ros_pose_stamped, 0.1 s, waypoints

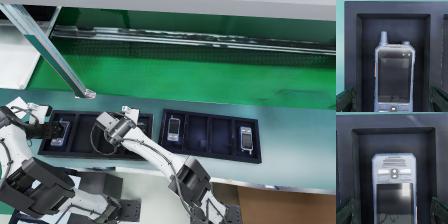R 314 153 106, 41 -3 -91, 0 -100 3, 73. L 301 501 119, 41 1 -91, 4 -100 1, 73. Camera 76 11 837, 42 0 -91, 5 -100 2
right_pose: {position: {x: 0.3142, y: 0.1535, z: 0.1062}, orientation: {x: 0.978, y: 0.002, z: 0.210, w: 0.016}}
right_gripper: {position: 0.0730}
left_pose: {position: {x: 0.3007, y: 0.5014, z: 0.1191}, orientation: {x: -0.978, y: -0.021, z: -0.208, w: 0.001}}
left_gripper: {position: 0.0728}

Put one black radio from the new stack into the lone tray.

right_pose: {position: {x: 0.3123, y: 0.1475, z: 0.1113}, orientation: {x: 0.978, y: 0.007, z: 0.209, w: 0.007}}
left_pose: {position: {x: 0.2971, y: 0.5004, z: 0.1113}, orientation: {x: -0.978, y: -0.022, z: -0.206, w: -0.003}}
left_gripper: {position: 0.0729}
